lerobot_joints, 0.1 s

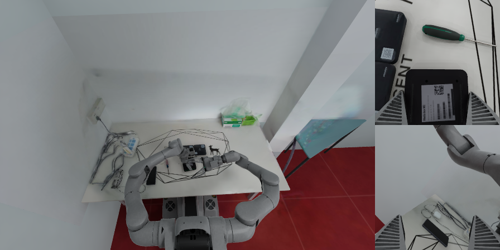R joints -17 -60 -101 -82 46 62 51, 399 -2 225, -19 97 -16, 76 24 60, 117. L joints 15 27 78 -87 -17 63 -58, 544 -6 37, 4 -28 -96, -99 -16 0, 105. Camera -86 7 1258, 66 -1 -75, -3 -100 -2
{"right_j1.pos": -16.6, "right_j2.pos": -59.9, "right_j3.pos": -100.9, "right_j4.pos": -82.0, "right_j5.pos": 46.0, "right_j6.pos": 62.1, "right_j7.pos": 50.9, "right_grip.pos": 98, "left_j1.pos": 14.9, "left_j2.pos": 26.6, "left_j3.pos": 77.9, "left_j4.pos": -87.0, "left_j5.pos": -17.2, "left_j6.pos": 63.2, "left_j7.pos": -57.9, "left_grip.pos": 88}

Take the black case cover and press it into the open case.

{"right_j1.pos": -16.6, "right_j2.pos": -59.9, "right_j3.pos": -100.9, "right_j4.pos": -82.0, "right_j5.pos": 46.0, "right_j6.pos": 62.1, "right_j7.pos": 50.9, "right_grip.pos": 100, "left_j1.pos": 15.1, "left_j2.pos": 26.4, "left_j3.pos": 78.0, "left_j4.pos": -87.0, "left_j5.pos": -17.1, "left_j6.pos": 63.1, "left_j7.pos": -57.6, "left_grip.pos": 75}
